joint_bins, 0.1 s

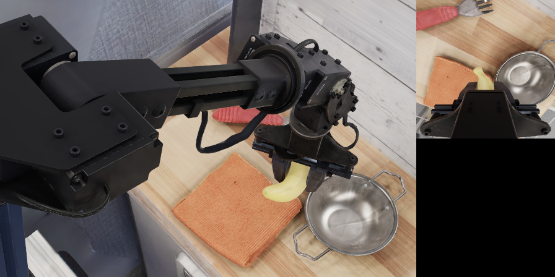R joints 0 13 22 2 53 -29, 308 0 66, 1 0 -100, 48 -88 0, 21. Camera 36 -176 605, 36 42 -84, 76 -65 0

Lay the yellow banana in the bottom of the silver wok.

121 133 121 128 131 129 0
